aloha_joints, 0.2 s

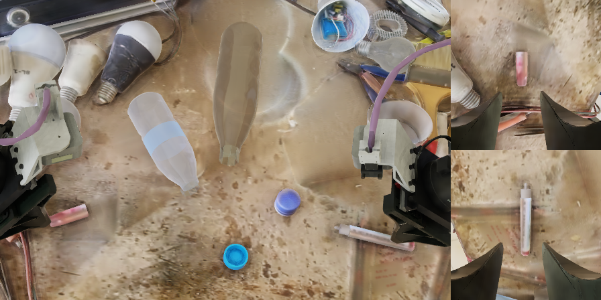R joints -24 91 63 -67 -28 -100, 250 -286 75, 11 46 -88, 97 -26 -2, 42. L joints 0 83 49 -38 40 62, 278 146 71, 23 -64 -74, -93 -36 1, 42. Camera -12 8 703, 49 -12 -86, -6 -99 10
[0.001, 1.453, 0.859, -0.669, 0.690, 1.087, 0.48, -0.414, 1.592, 1.093, -1.172, -0.489, -1.741, 0.49]

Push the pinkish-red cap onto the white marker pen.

[-0.004, 1.461, 0.857, -0.663, 0.728, 1.100, 0.48, -0.421, 1.598, 1.088, -1.165, -0.505, -1.752, 0.49]
